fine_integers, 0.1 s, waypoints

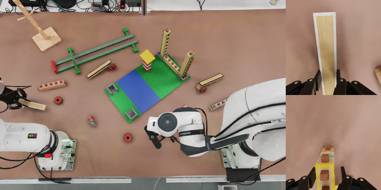R 58 -108 77, 8 -9 -99, 83 56 2, 52. L 238 733 46, -6 -25 -97, 97 -24 0, 31. Camera -87 15 1036, 35 1 -94, -1 -100 -1
5785,-10802,7749,14165,26711,-664,5248,23839,73347,4635,23291,18329,-3114,3128

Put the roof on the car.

5534,-10636,11020,14235,26717,-801,5297,24676,72252,6953,23290,18329,-3037,0
